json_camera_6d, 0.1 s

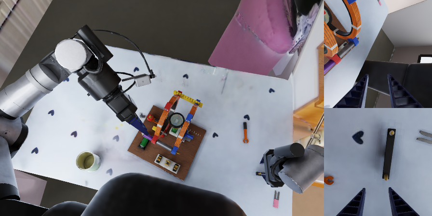R 387 234 805, 13 28 95, -2 96 -28, 38. L -49 65 620, 63 68 37, 24 28 -93, 34. Camera 915, 0 -37 -93
{"right": {"position": [0.387, 0.234, 0.805], "rotation": [0.991, -0.022, -0.130, -0.015, 0.959, -0.282], "gripper": 0.038}, "left": {"position": [-0.049, 0.065, 0.620], "rotation": [0.737, -0.676, -0.012, 0.243, 0.281, -0.928], "gripper": 0.034}}

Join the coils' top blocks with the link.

{"right": {"position": [0.399, 0.237, 0.802], "rotation": [0.982, -0.001, -0.188, -0.058, 0.950, -0.308], "gripper": 0.038}, "left": {"position": [-0.038, 0.065, 0.610], "rotation": [0.766, -0.637, -0.092, 0.163, 0.330, -0.930], "gripper": 0.034}}
